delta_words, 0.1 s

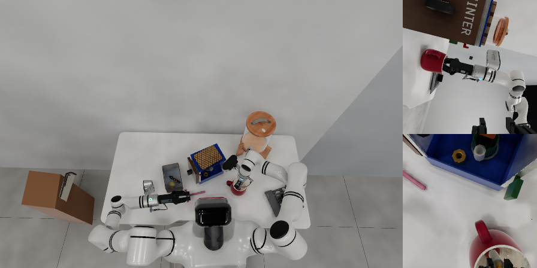R 213 1324 430, 1 100 0, 69 -1 72, 20. L -68 1147 319, 99 -1 12, -4 -97 25, 37. Camera 1396, 0 87 50, 100 0 0

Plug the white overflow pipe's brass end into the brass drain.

R up 3 close 1 L right 0 open 1
